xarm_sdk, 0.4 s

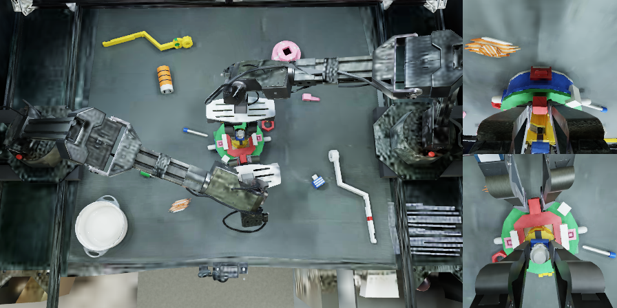R 1 -24 97, -23 -1 -97, -1 100 0, 22. L -50 -32 59, 53 5 -84, -14 99 -3, 15. Camera -264 -1 990, 24 0 -97, -1 -100 0
right.set_servo_cartesian([0.9, -24.2, 96.5, -179.9, -13.2, -179.3])
right.set_gripper_position(273)
left.set_servo_cartesian([-50.1, -32.4, 59.4, -178.1, 32.4, -170.9])
left.set_gripper_position(190)

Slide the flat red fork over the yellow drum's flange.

right.set_servo_cartesian([-11.5, -31.5, 85.5, -177.6, -14.7, -179.3])
right.set_gripper_position(0)
left.set_servo_cartesian([-17.4, -35.0, 58.7, -178.1, 35.2, -169.1])
left.set_gripper_position(0)
